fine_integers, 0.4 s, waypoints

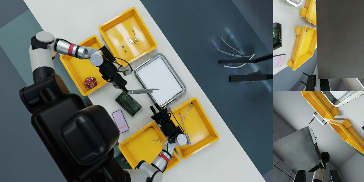R 343 -112 192, 3 100 -8, -73 -3 -69, 29. L 252 54 245, 8 -93 -36, 34 -32 89, 2. Camera 287 -6 1221, 2 3 -100, 83 -56 0
34299,-11230,19215,-15372,6858,5970,2943,25211,5411,24522,19040,3840,-1546,174

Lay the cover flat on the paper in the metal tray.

34756,-7463,18789,-14982,7070,6106,3000,24696,4116,29317,16370,8625,-3602,0
